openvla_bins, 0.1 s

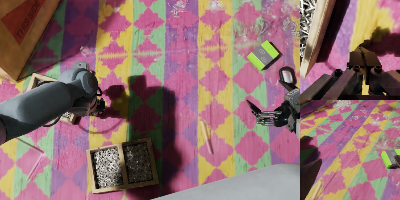R 294 -24 993, -41 -54 73, 86 -49 12, 101. L -177 46 1203, -1 26 96, 100 -9 3, 3. Camera 1183, 0 -26 -96

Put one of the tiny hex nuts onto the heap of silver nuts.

128 128 128 128 128 128 255 129 127 123 128 128 128 0
